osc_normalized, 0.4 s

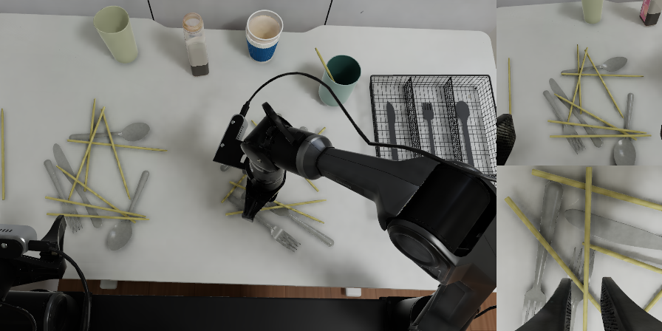R 228 -46 69, -2 -4 -100, 91 -40 0, 19. L 114 298 266, 83 0 -56, -2 -100 -4, 100. Camera -1 -1 845, 33 -1 -94, 1 -100 2

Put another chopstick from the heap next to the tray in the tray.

[-0.009, -0.010, -0.129, 0.000, 0.000, 0.000, 0.60, 0.000, 0.000, 0.000, 0.000, 0.000, 0.000, -1.00]
